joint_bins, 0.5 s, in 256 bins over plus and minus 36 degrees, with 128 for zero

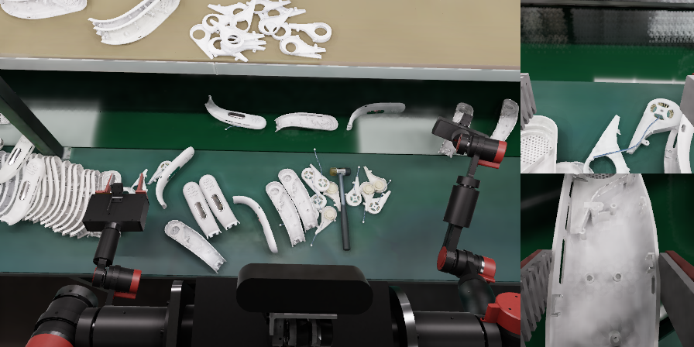R joints 134 -77 -80 -69 -11 75 10, 600 -549 74, 55 -39 -74, -48 -87 10, 48. L joints -51 -89 105 -141 27 35 -20, 397 407 127, 94 1 -35, 2 -100 2, 70. Camera -23 56 1202, 38 -1 -92, 2 -100 1

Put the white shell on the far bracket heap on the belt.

160 141 168 201 127 85 102 14 128 128 128 128 128 128 128 255
